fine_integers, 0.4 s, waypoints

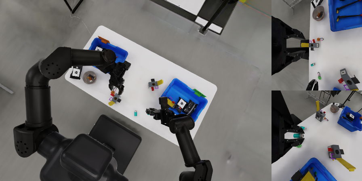R 372 -145 95, -2 50 -86, 63 -66 -40, 22. L 357 125 209, -34 1 -94, 3 -100 -2, 53. Camera 292 -82 1152, 15 9 -98, 52 -85 0
37165,-14454,9512,-24745,-8901,-2076,2164,35694,12531,20947,-30831,-466,5418,5300

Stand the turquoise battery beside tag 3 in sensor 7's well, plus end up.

35218,-5661,11797,-20369,-10980,-4787,16,35664,12503,20938,-30839,-471,5417,5266
